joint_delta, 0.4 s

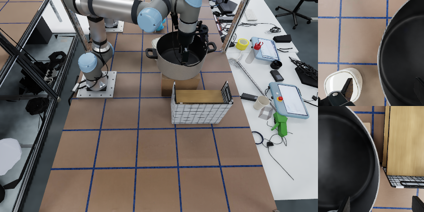R joints 64 -81 75 -85 -90 -28, 564 -500 377, 0 0 -100, 3 -100 0, 88. L joints -130 -130 -34 -95 100 -41, 556 -205 377, 24 1 -97, 2 -100 -1, 87. Camera 425 -1147 985, 2 51 -86, 100 -2 1

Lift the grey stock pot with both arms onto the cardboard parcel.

R500499501500499500501 L500501501499500500501
